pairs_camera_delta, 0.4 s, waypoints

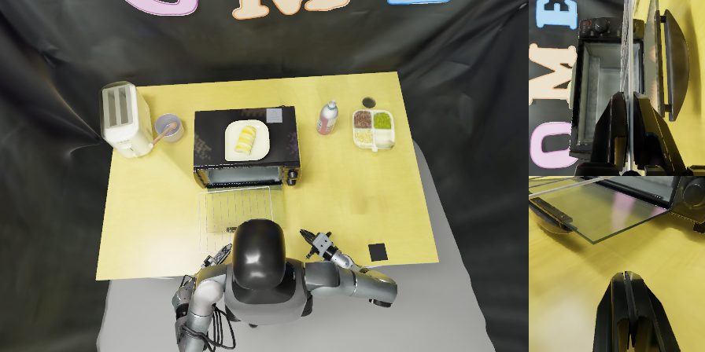R 134 197 1095, -71 -51 48, 67 -70 24, 0. L -116 235 1042, 64 -73 26, 1 34 94, 4. Camera 1149, -1 -34 -94

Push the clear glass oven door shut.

R: position x=+0 y=+0 z=+0 | L: position x=-99 y=+51 z=-48 rotation rx=-7.7 ry=-7.5 rz=-24.3 grip=-4
